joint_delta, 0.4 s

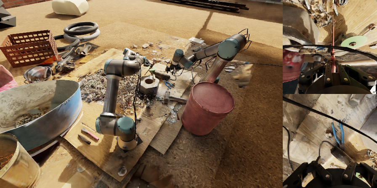R joints 98 -101 141 -148 -102 32, 376 -313 113, 32 -16 -93, 42 91 -1, 88. L joints 48 -38 59 -115 -151 85, 536 -168 168, -56 -67 -48, 77 -63 -1, 20. Camera -548 702 1042, 60 -41 -68, -56 -83 0

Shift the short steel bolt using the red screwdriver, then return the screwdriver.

L499484487525500497480
